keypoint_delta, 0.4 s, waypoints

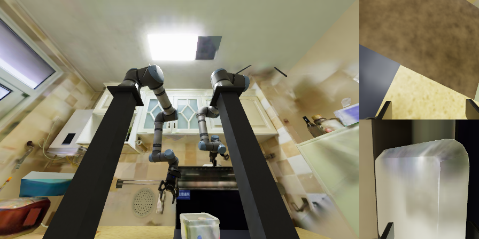R 333 -196 1143, 0 65 76, 0 76 -65, 87. L -81 75 843, -12 90 -41, -87 -29 -40, 88. Camera 305, 0 -55 83, 100 0 0

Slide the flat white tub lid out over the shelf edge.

R501513514499497504499504497 L500500500500500500500500500
